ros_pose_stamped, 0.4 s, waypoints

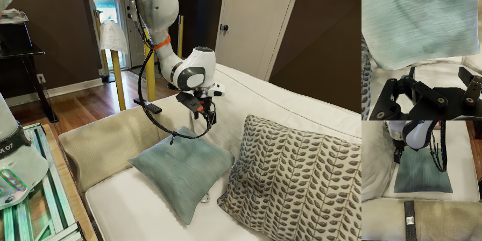R 653 -53 371, 14 0 -99, 11 99 2, 84. Camera 114 -491 843, 56 61 -56, 76 -65 5
pose: {position: {x: 0.6535, y: -0.0530, z: 0.3710}, orientation: {x: 0.057, y: 0.996, z: 0.005, w: 0.071}}
gripper: {position: 0.0845}

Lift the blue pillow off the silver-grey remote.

pose: {position: {x: 0.6784, y: -0.0659, z: 0.3542}, orientation: {x: 0.041, y: 0.996, z: -0.002, w: 0.083}}
